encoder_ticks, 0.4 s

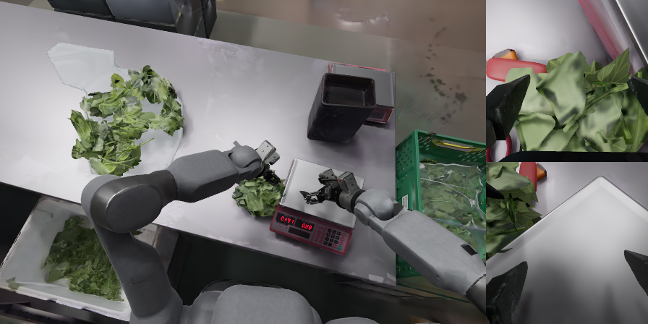R joints -79 -44 39 120 116 -20 -7, 477 -168 161, 46 41 -79, 66 -75 0, 88. L joints -80 -78 113 -101 -146 27 -5, 521 -16 146, 34 -30 -89, -66 -75 0, 87. Camera 103 37 1076, 43 5 -90, 12 -99 0
1153,1548,2496,3418,3368,1816,1972,88,1138,1155,3329,894,386,2356,1987,87

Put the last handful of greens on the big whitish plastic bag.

1153,1548,2496,3418,3368,1816,1972,88,1154,1166,3304,879,369,2339,1934,88
